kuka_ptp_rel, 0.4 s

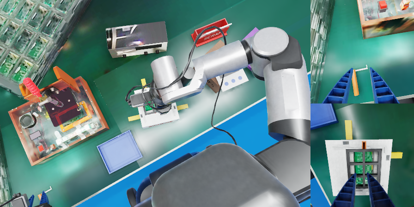R joints -70 -49 78 -109 111 -70 93, 316 -83 117, 3 13 -99, 96 -27 -1, 22. L joints 52 82 -1 -111 12 4 37, 222 471 95, 58 -6 -81, -15 -99 -3, 36. Camera 179 2 1071, 14 -8 -99, -49 -87 0

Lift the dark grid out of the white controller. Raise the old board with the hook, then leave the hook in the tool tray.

R: PTP_REL {A1 -0.11, A2 -0.02, A3 0.23, A4 -0.03, A5 -0.07, A6 0.20, A7 -0.01}
R: GRIP(21.6)
L: PTP_REL {A1 -16.09, A2 6.80, A3 -21.25, A4 7.69, A5 9.87, A6 2.54, A7 -5.05}
L: GRIP(36.3)
